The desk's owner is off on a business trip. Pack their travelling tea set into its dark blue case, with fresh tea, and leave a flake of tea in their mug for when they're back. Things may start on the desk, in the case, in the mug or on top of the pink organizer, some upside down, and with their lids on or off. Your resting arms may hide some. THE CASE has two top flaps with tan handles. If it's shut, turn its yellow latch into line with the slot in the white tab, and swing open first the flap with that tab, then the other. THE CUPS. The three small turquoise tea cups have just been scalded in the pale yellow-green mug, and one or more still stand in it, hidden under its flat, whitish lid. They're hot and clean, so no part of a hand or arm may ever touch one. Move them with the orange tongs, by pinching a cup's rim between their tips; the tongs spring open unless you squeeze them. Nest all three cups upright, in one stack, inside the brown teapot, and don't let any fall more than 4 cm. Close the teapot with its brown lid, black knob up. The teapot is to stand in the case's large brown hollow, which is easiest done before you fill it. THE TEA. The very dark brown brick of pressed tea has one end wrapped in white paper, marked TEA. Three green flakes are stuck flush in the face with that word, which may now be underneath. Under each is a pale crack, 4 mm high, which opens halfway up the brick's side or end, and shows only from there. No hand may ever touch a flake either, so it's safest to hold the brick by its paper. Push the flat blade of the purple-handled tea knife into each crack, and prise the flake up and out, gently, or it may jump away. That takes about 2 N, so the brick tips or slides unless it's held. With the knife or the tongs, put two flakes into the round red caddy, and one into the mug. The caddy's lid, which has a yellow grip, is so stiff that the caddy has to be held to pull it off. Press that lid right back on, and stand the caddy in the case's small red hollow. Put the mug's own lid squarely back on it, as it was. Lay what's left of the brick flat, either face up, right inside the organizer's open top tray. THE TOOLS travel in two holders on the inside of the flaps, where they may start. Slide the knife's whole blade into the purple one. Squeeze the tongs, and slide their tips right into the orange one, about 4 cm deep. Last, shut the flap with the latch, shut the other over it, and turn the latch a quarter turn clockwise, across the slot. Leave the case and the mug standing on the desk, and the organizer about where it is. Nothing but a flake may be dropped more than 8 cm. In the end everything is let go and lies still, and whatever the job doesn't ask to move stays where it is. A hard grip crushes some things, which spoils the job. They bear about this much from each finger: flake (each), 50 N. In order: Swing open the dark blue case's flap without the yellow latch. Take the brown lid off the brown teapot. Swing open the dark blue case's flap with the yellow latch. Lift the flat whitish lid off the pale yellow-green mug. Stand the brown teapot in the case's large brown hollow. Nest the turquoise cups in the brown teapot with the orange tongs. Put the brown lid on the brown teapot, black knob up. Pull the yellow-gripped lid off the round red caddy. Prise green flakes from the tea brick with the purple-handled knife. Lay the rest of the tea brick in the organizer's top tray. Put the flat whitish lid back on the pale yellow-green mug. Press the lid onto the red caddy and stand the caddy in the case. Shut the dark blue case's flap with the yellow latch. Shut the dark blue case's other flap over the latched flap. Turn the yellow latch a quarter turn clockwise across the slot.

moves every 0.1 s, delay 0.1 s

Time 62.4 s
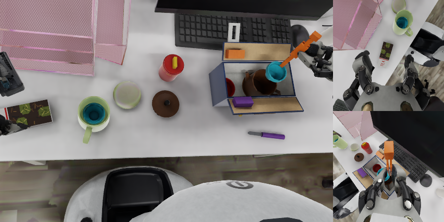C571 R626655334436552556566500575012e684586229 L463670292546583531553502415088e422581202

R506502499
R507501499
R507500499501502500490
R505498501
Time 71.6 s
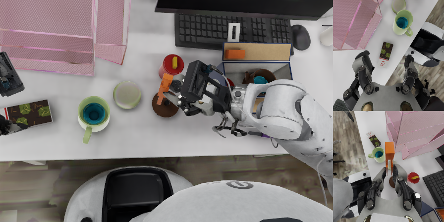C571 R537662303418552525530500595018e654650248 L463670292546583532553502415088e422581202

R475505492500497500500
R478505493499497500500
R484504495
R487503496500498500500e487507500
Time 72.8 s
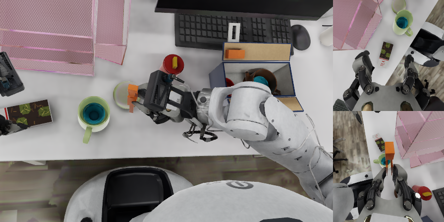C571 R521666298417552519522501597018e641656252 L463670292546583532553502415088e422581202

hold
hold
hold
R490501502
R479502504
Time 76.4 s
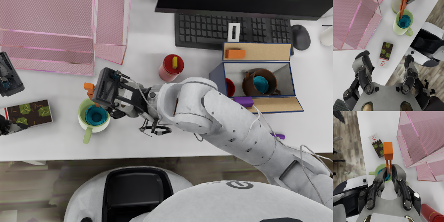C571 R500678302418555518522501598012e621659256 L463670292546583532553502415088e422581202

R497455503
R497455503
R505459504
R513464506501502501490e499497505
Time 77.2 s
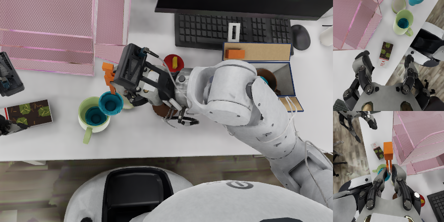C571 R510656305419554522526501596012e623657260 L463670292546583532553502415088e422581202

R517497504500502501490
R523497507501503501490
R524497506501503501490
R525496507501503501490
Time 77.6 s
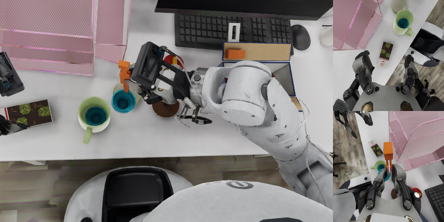C571 R518656307420554524529501596012e629657257 L463670292546583532553502415088e422581202

R527497507500503500490
R525497507500503500490
R522497506
R523498506501503501490
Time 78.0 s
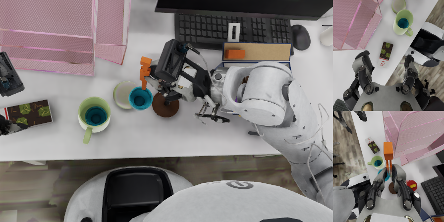C571 R528656310421555527533501594012e637656254 L463670292546583532553502415088e422581202

R526497507501504501490
R526497506500503501490
R526497507501503501490
R524498507501503500490
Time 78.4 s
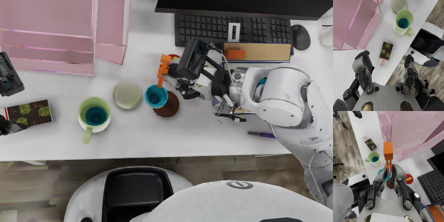C571 R538655312422554531537501593012e644655250 L463670292546583532553502415088e422581202

R522498506500503500490
R524497506501503501490
R527497507501503501490
R526498507500503500490
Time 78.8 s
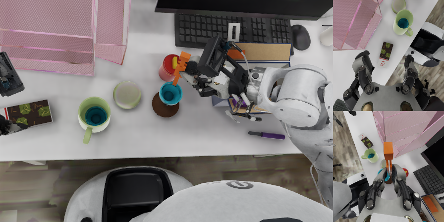C571 R548656314423554534540501591012e651653246 L463670292546583532553502415088e422581202

R524497507501503500490
R523497506501503501490
R524498506501503501490
R526498507501503500490
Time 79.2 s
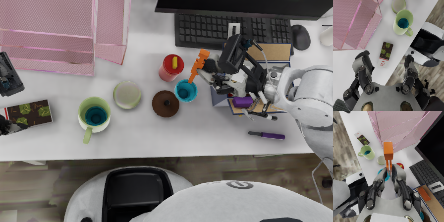C571 R558655317424554537544501590012e658650241 L463670292546583532553502415088e422581202

R528498507500504500490
R525497507500503500490
R521498506501503500490e507496489
R523498507501503501490e507496487
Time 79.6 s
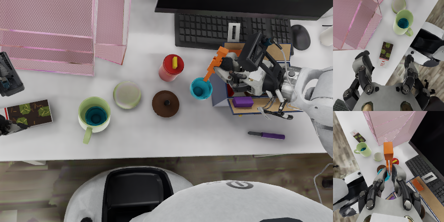C571 R569655319426554540548501588012e663646237 L463670292546583532553502415088e422581202

R526498506501503501490
R528498508500504500490
R527499507500504500490
R525499507501503500490
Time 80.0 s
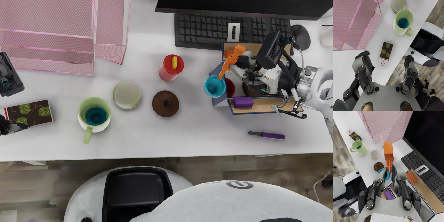C571 R579655322428554543552501586012e667643232 L463670292546583532553502415088e422581202

R523499506500503500490
R525498507500503501490
R528498508501503501490
R527499507501504500490
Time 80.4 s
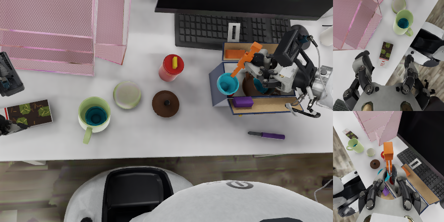C571 R589655324429554546555501584012e670640228 L463670292546583532553502415088e422581202

R524499506500504500490
R523498506
R525498507501503500490
R527498508501504500490e499501492
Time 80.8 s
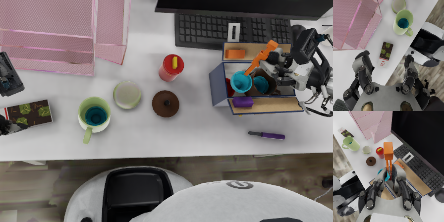C571 R599656326431554549558501581012e672638224 L463670292546583532553502415088e422581202

R528499507500504501490e499501493
R525498507500504501490
R522498506501503500490
R524498506501502500490
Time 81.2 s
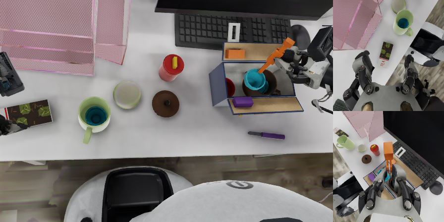C571 R610656329434554552562500578012e673637221 L463670292546583532553502415088e422581202

R527498507501503501490
R527498508501504501490
R523498507500503501490
R516498505500502501490
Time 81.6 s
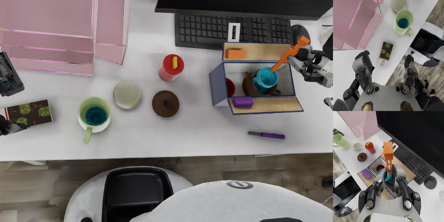C571 R619656331435554554565500576012e673636220 L463670292546583532553502415088e422581202

R514497504501502500490
R512497503
R511498503501502500490
R509498503
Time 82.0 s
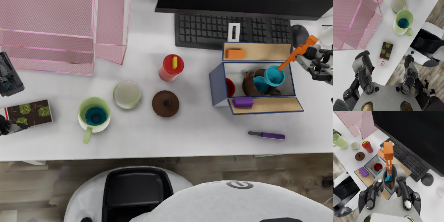C571 R625656332437554556566500575012e673636220 L463670292546583532553502415088e422581202

R508498503
R507498503
R507497503501501501490
R507496503
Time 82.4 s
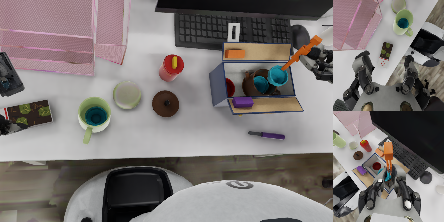C571 R628657333437554556567500574012e674635220 L463670292546583532553502415088e422581202

R504496503e504494499
R502497502e504494499
R501498500
hold
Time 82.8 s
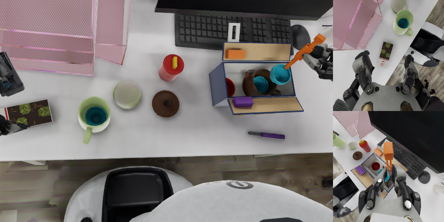C571 R629656334438553557567500574012e675634220 L463670292546583532553502415088e422581202

R500497501
R499497501
R499497501
R500498501
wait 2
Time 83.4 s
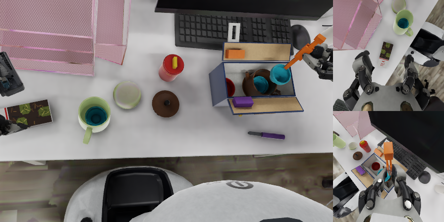C571 R629656334437553557567500574012e675634220 L463670292546583532553502415088e422581202

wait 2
R501509500
R501518501
R500530500
R499534499
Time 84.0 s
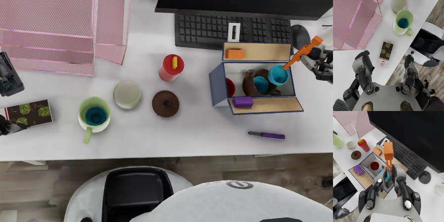C571 R630660334438553558567499574012e674636219 L463670292546583532553502415088e422581202

R499524499e498502498
R499519499e501498499
R501522499
R500524497
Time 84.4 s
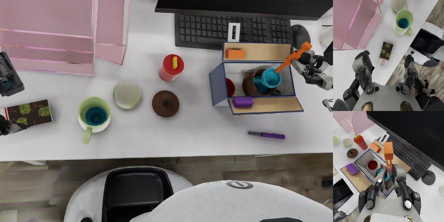C571 R630669335438552558568499574012e672638219 L463670292546583532553502415088e422581202

R499518499
R499513500e503496501
R499511499e506492501
R500509498
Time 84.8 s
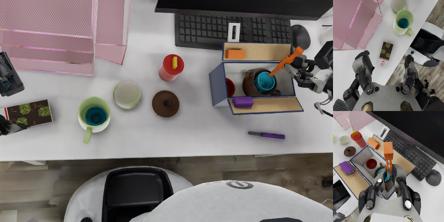C571 R630676335437552558568500574012e671639218 L463670292546583532553502415088e422581202

R500509498
R500508499
R500509499e505492502
R499509499e507490502
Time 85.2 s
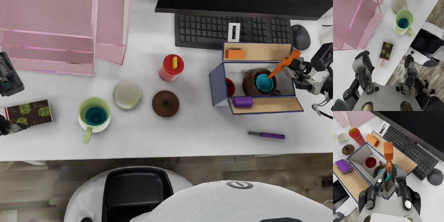C571 R630678334437552558568500574012e672638218 L463670292546583532553502415088e422581202

R501511498
R500507498
R500503499
hold
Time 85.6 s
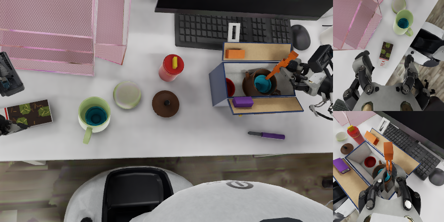C571 R630681334437553557568500574012e673636219 L463670292546583532553502415088e422581202

hold
R500501499500499500514
R500500499500499500505
R500501500
hold
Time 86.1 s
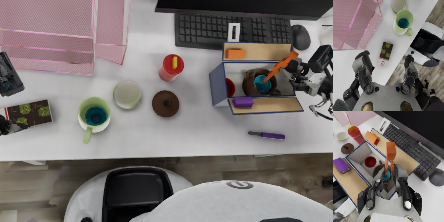C571 R630681334437553557567500574020e673636219 L463670292546583532553502415088e422581202

hold
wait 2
R500493500
R500485500
R500475500
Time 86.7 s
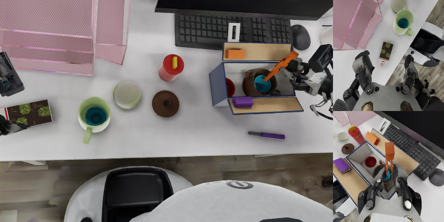C571 R630679334437553557567500574018e674635219 L463670292546583532553502415088e422581202

R500471500e512480499
R500470500e512479500
R500472498
R499484498
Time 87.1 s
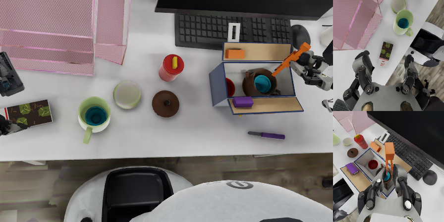C571 R630668334437553557567500574018e678629219 L463670292546583532553502415088e422581202

R499495499
R499502499
hold
hold
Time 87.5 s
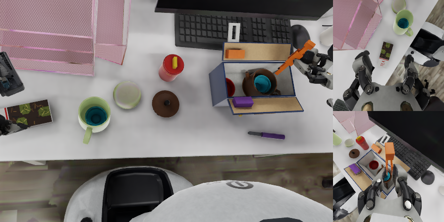C571 R630665334437553557567500574018e678627219 L463670292546583532553502415088e422581202

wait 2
R489496497500498500500
R477493493500496500500
R470492491500494500500
R469492491500493500500
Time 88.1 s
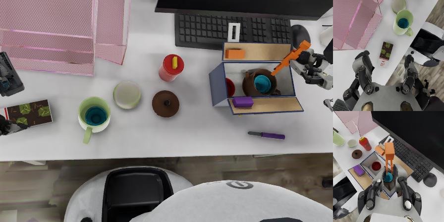C571 R624664332435553555564500576018e679626219 L463670292546583532553502415088e422581202

R472493492500494500500
R475494493500495500500
R472494492500494500500
R467493491500492500500
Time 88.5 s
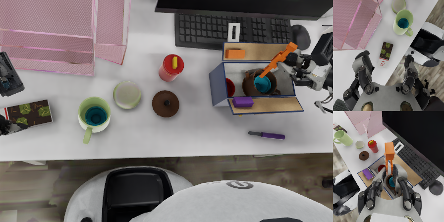C571 R613661329431553549558500581018e679625222 L463670292546583532553502415088e422581202

R467494491500493500500
R467494491500493499500
R465495490500492500500
R464494490501492500500
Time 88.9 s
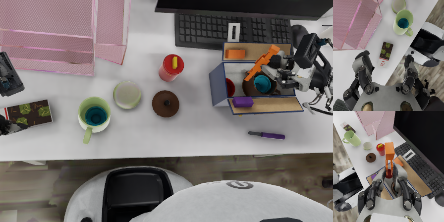C571 R599660325427554542550501587018e679625226 L463670292546583532553502415088e422581202

R478495495501496500500
R477495495501496500500
R470498492500494500500
R474497492500494501500
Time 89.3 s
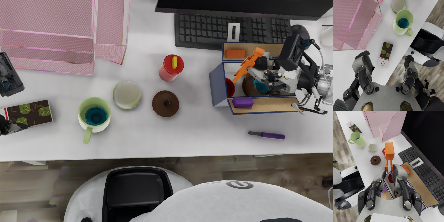C571 R589659322424554536543500590018e677629230 L463670292546583532553502415088e422581202

R476496494501495501500
R472498493501494500500
R470498492500494500500
R474497494500495501500
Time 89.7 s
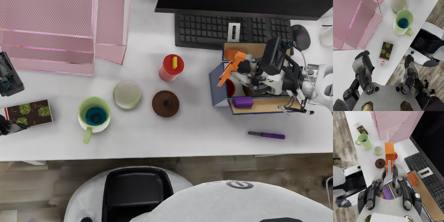C571 R578658318421554530536501593018e673634235 L463670292546583532553502415088e422581202

R473497493501495501500
R469499491501494500500
R465499490500493500500
R464499490500492500500
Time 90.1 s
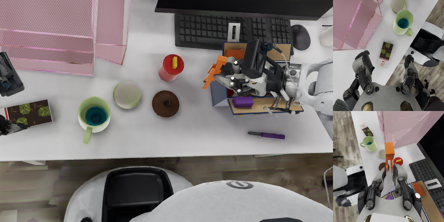C571 R566658315419554524529501596018e667640240 L463670292546583532553502415088e422581202

R477499494501495501500
R477500494501495501500e483513509
R470503492500494500500e477516513
R463502489500493501500
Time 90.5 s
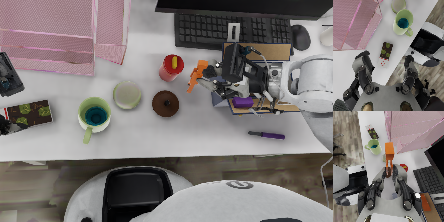C571 R555659312417554517521500598018e660645246 L463670292546583532553502415088e422581202

R464502490500493500500
R465504490500493500500
R467504491500493500500
R471504492500493500500
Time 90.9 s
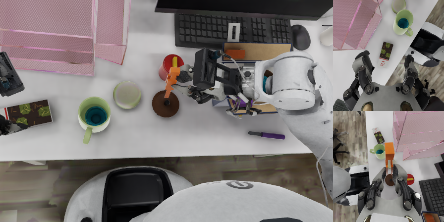C571 R541661307416554509511500599018e650650252 L463670292546583532553502415088e422581202

R473503493500494500500
R475505493500495500500
R477505494500495500500e480508505
R483504495500496500500e483506504
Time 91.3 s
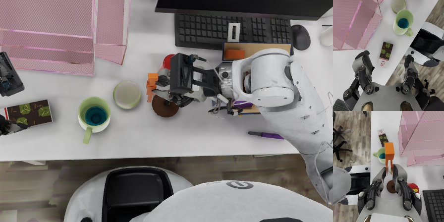C571 R531663304416554502503501600018e643653256 L463670292546583532553502415088e422581202

R486502496
R488503497500498500500
R489502497500497500500
R492502498
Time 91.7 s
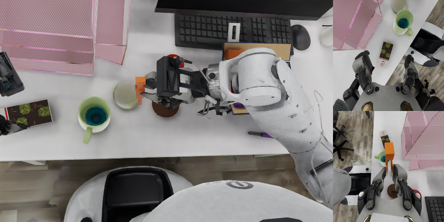C571 R525664302416554499500501600018e637654257 L463670292546583532553502415088e422581202

R493501498500498500500
R493501498
R493501498
R493502498501498500500
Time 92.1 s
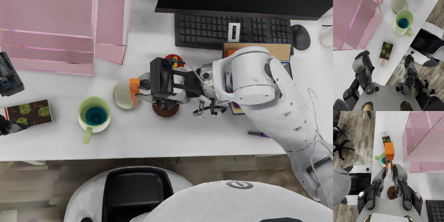C571 R522665302416554497497501600018e635655258 L463670292546583532553502415088e422581202

R495501499
R498500500
hold
hold
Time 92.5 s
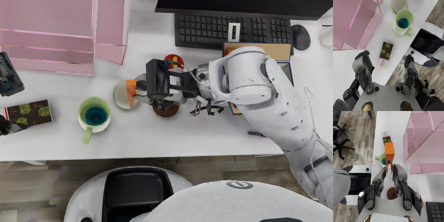C571 R521665301416554496496501600018e633655259 L463670292546583532553502415088e422581202

R487501499
R475503498
R467504495
R465505496499500499500
R471504496
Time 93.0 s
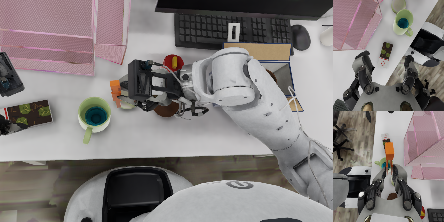C571 R511667301416554497496500600018e627656260 L463670292546583532553502415088e422581202

R474509497
R473516499
R482512498
R494515500
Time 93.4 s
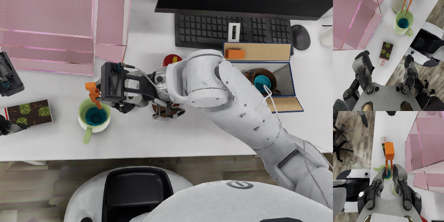C571 R501671300416555496496501600018e618657261 L463670292546583532553502415088e422581202

R499520503
R500520501e497505492
R501516500e497505493
R500513500
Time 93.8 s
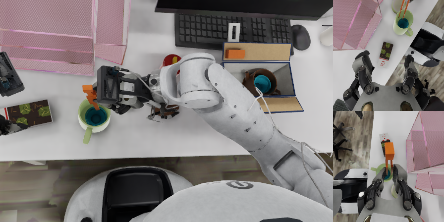C571 R500678301417555496496500600018e617658260 L463670292546583532553502415088e422581202

R500512500
R500510500
R500509499
R500509499
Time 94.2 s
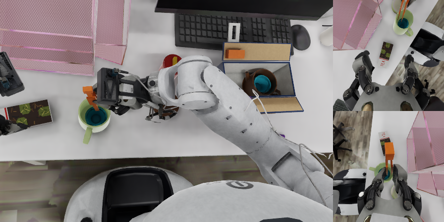C571 R500682301416555497496501600018e617658258 L463670292546583532553502415088e422581202

R500508499
R500508499
R500507499
R500505498500500499482
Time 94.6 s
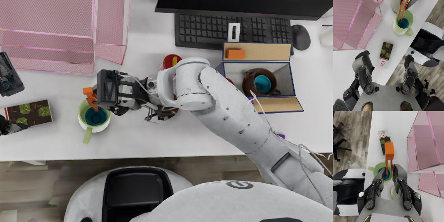C571 R500684301416555497496501600018e617659258 L463670292546583532553502415088e422581202

R500502499500500499482
R500501499500500500489
R500501499500500500489
R500501499500500500489
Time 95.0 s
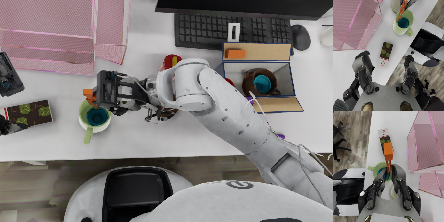C571 R500685301417555497496501600012e617659258 L463670292546583532553502415088e422581202

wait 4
R500488500
R499475501
R497462504
R497456506
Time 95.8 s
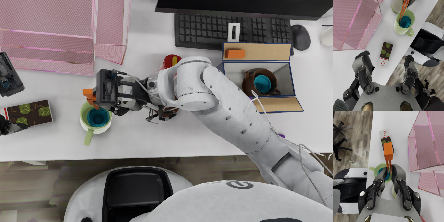C571 R500680300417556496496502600012e616658259 L463670292546583532553502415088e422581202

R497455506
R497456505
R499457505
R502457506
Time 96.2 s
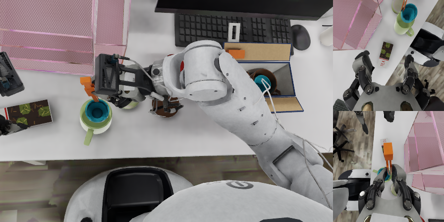C571 R499664301417556496496502600012e614655263 L463670292546583532553502415088e422581202

R516472509501503501490
R529486510501506501490
R527497508501505500490
R520498505501503500490
